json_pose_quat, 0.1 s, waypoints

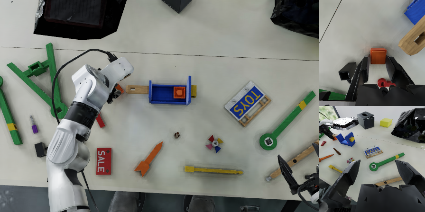R 233 -293 136, 83 37 -42, 40 -91 0, 82. L 382 166 19, 18 -20 -96, -73 -68 0, 31. Camera 145 19 834, 24 2 -97, 10 -100 0
{"right": {"position": [0.233, -0.293, 0.136], "rotation": [0.113, -0.824, -0.172, -0.527], "gripper": 0.082}, "left": {"position": [0.382, 0.166, 0.019], "rotation": [0.055, 0.908, -0.396, 0.122], "gripper": 0.031}}

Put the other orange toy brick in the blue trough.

{"right": {"position": [0.233, -0.293, 0.137]}, "left": {"position": [0.381, 0.166, 0.019], "rotation": [0.051, 0.908, -0.398, 0.123], "gripper": 0.000}}
